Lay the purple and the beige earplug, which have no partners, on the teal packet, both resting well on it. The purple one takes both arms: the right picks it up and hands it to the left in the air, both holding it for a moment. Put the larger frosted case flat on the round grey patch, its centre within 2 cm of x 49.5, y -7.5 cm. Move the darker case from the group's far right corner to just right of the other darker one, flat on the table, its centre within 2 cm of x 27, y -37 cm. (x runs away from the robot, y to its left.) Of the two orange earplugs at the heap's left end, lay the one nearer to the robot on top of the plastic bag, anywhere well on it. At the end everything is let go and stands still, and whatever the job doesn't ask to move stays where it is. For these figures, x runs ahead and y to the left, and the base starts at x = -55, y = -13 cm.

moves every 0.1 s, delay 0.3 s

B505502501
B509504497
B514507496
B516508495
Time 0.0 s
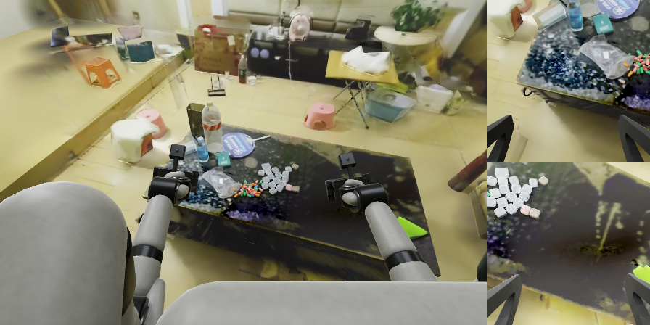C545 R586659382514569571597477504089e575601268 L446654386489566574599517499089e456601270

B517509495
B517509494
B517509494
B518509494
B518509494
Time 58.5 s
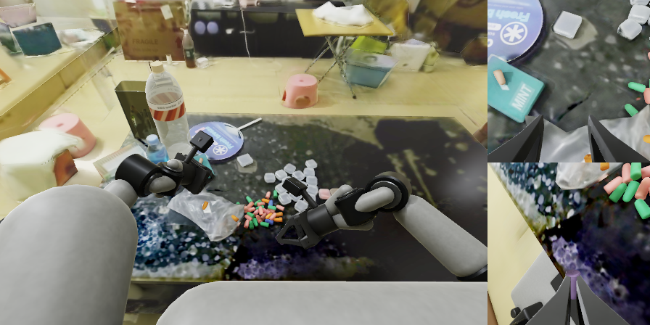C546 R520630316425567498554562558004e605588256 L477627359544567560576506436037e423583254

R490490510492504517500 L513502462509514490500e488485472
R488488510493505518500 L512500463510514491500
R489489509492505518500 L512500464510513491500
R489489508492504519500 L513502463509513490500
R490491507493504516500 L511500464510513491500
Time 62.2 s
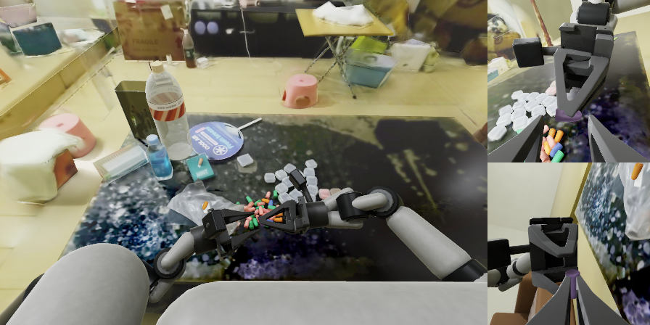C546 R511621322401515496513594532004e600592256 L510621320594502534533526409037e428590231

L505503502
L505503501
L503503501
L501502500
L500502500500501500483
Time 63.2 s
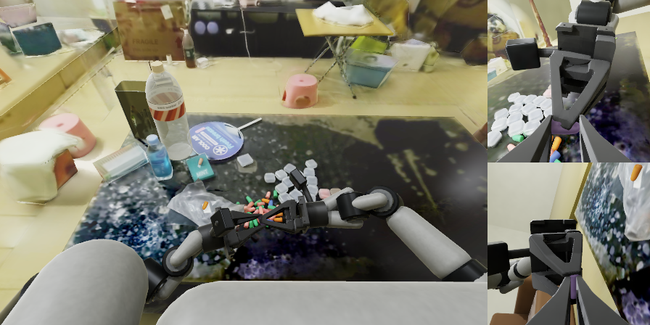C546 R511621322401515497514594532004e600592256 L514621322594502534532526409022e430592232

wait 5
R500501499500500500518
R500501500500500500518
R500501500500500500510 L500502500
L500502501
L500502501
L500502500
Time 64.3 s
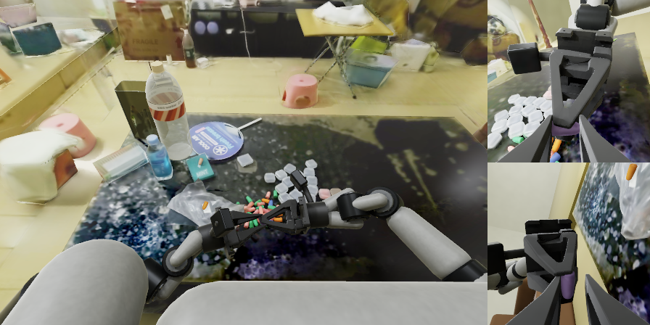C546 R512622322401516497515594531020e600592256 L514620321594501534532527409022e430592231

R503499500 L499502500
R507498500 L500502500
R517496501 L495501498
R528498502 L490499496
R533500501 L481499499499498500500
R533499500 L474499503496495501500
R533498500 L476500514492490502500
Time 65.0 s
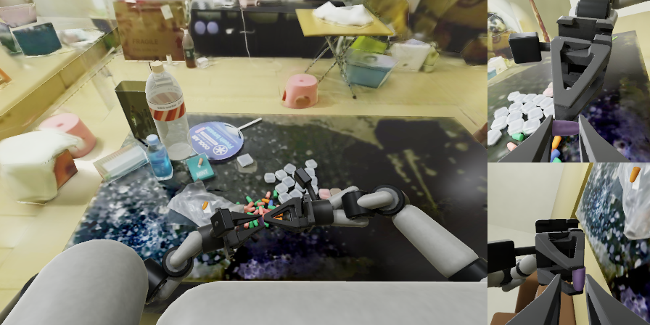C546 R517620323401515497513594532020e603589255 L512622321594502534533526409021e429591231

R532498500 L484500522490488503500
R523500500 L487499526490487503500
R515502500 L486498528490486503500
R508502500 L486499528489486504500e491492512
R505502501 L486498529490486504500e492493516
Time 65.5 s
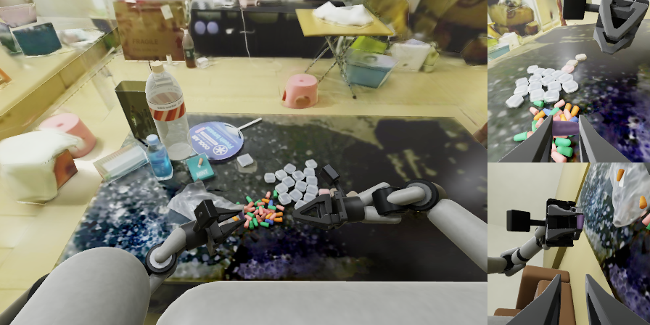C546 R532618323401516496514594532020e610583254 L501625329586514549547515413021e424586232

R502503501 L486496530491487504500
R502502501 L488498529490487503500
R502502501 L488498529489486503500
R502502501 L489496530490486503500
R501501501 L489495530491487503500
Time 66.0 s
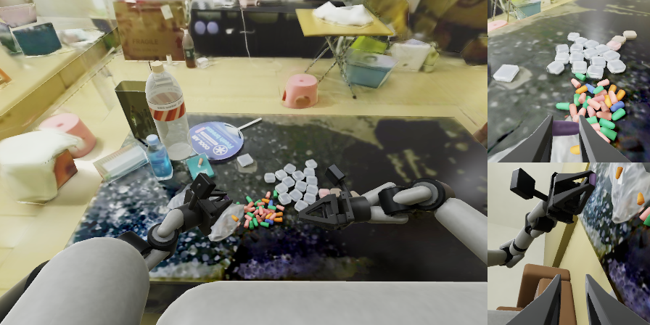C546 R533618322401515496513594532020e611581253 L491628344568535565567505426021e422584238

L488496531491486503500e505503527
L487498532490486503500e507504530
L486498532490486503500
L487496533491486503500
L489498531490486503500
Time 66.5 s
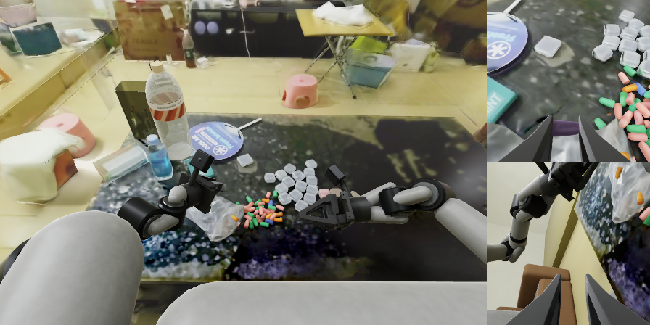C546 R533618323401515496513594532020e611581253 L481630360544556571585499448021e426587250

L489499531490486503500
L489497532490486503500e534516533
L491498530491487502500e539516532
L494497528493488501500
L495498521495491502500
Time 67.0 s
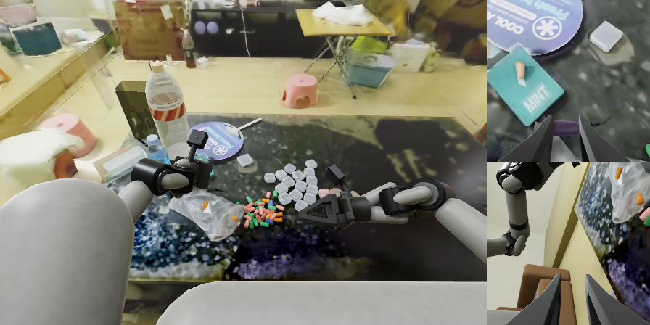C546 R533618323401515496513594532020e611581253 L473633374521573565596498472021e436591265

L495499517497493502500
L495503513497495501500e523507512
L496506511497496501500e524508509
L502503509499497499500
L502505506499498499500
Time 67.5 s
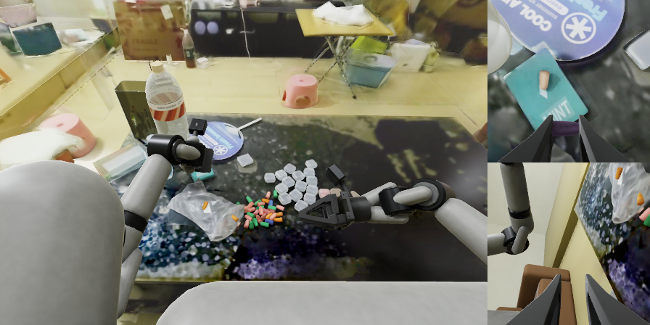C546 R533618323401515496513594532020e611581253 L468635381507580560599502485021e447594275

L501504504
L501504503e513506500
L501504502e514508498
L505506500
L504502501
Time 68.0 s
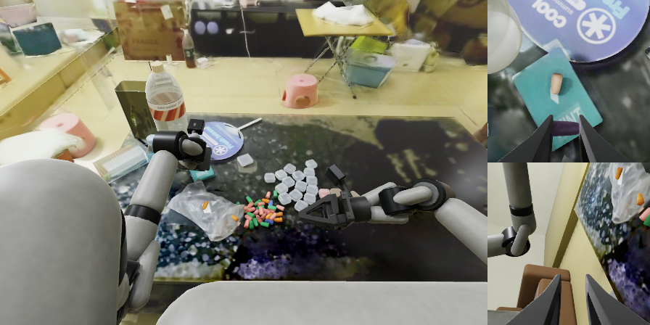C546 R533618323401515496513594532020e611581253 L467637384504581559599503489021e453595277

L502499502
L502498502
L502498502
L502498502
L502498501
L501499501
hold
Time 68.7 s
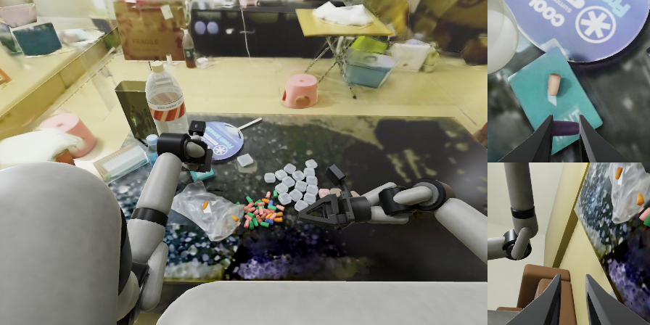C546 R533618323401515496513594532020e611581253 L468639384505581558599501489021e456597277

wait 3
L501505501
L501511502500499500500
L500516501
L499520500
L500516499e510505499
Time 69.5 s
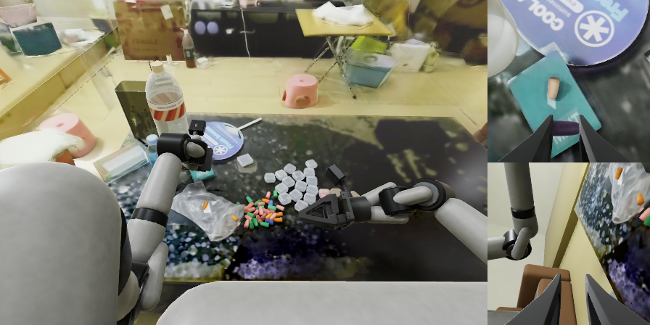C546 R533618323401515496513594532020e611581253 L468640385505580560599501490021e457597277

L501513498e511505499
L503507498499500499514
L498503499499499500514
L497502500499499501509
L498502500
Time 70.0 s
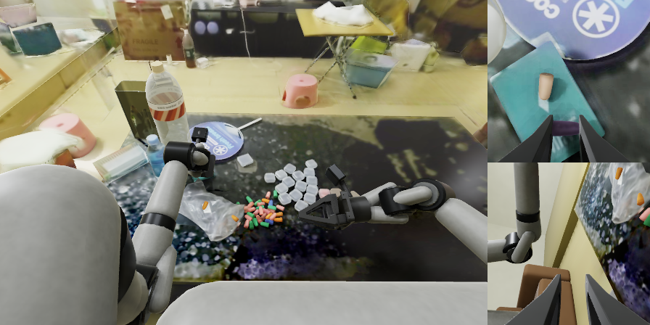C546 R533618323401515496513594532020e611581253 L470646385506580559599501489026e459598277

L498502499
L498502500
L498498499
L499493498
L499484494
L499475492
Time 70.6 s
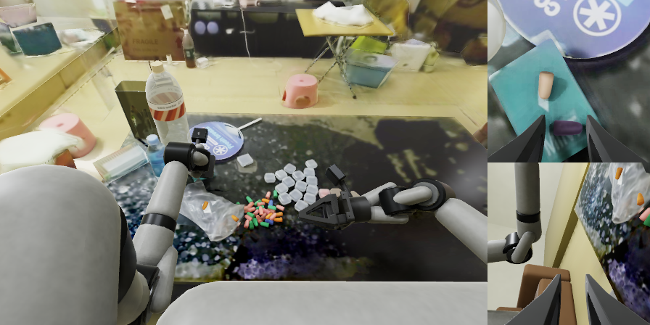C546 R533618323401515496513594532020e611581253 L469646384506581558599501489034e460599276

L501471483
L502474473
L503481470e506513479
L503486472e507512481
L502492480
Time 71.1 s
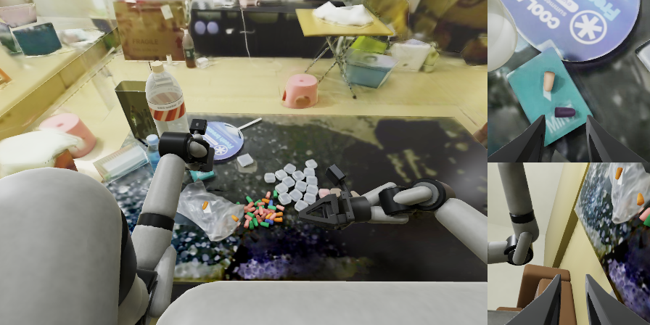C546 R533618323401515496513594532020e611581253 L470633379505580559599501489034e460600274

L503494488
L501498494
L501500497
L500501498
hold
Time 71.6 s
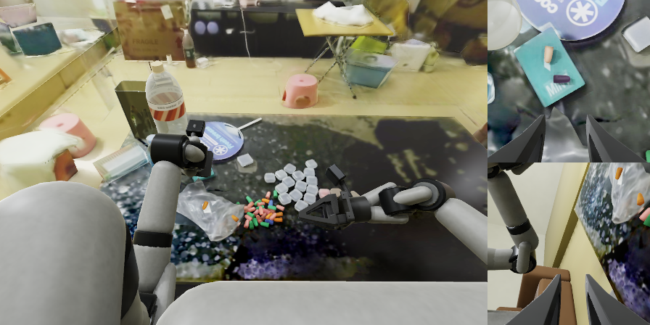C546 R533618323401515496513594532020e611581253 L470628370505581559599502489034e461604268

hold
hold
hold
hold
hold
hold
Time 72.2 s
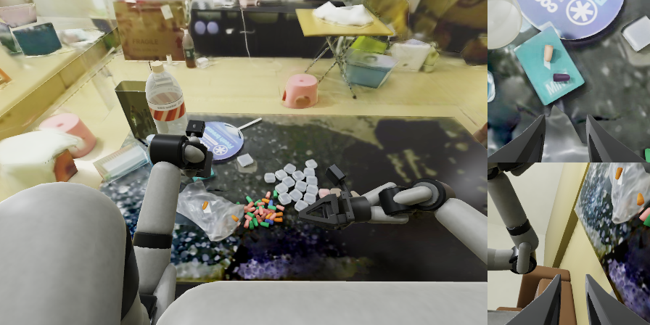C546 R533618323401515496513594532020e611581253 L470629370505581559599502489034e461604267

hold
hold
hold
hold
hold
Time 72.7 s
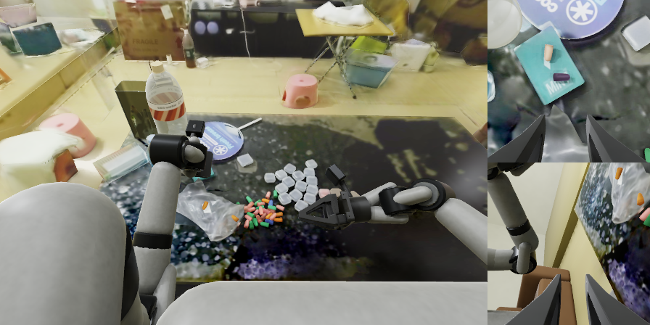C546 R533618323401515496513594532020e611581253 L470629370505581559599502489034e461604267

hold
hold
hold
hold
hold
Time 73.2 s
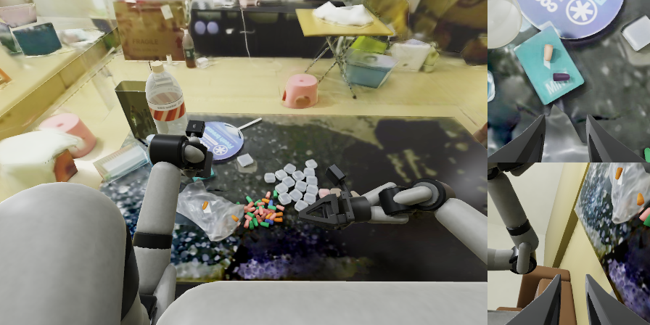C546 R533618323401515496513594532020e611581253 L470629370505581559599502489034e461604267

done
